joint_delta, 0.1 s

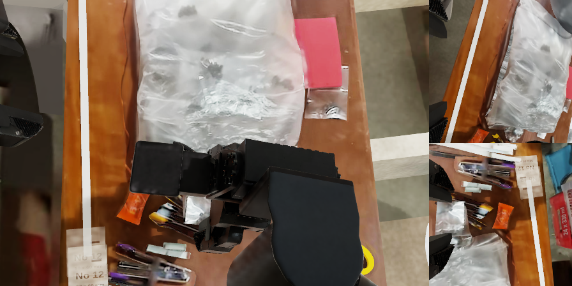R joints -23 -18 58 -105 44 58 74, 348 7 52, 4 30 -95, 100 1 4, 45. L joints -24 48 -34 -98 6 42 -54, 463 227 92, 22 -47 -85, -91 -42 0, 82. Camera 187 -21 917, 27 3 -96, 11 -99 0

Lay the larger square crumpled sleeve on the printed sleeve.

R497527527504513512501489
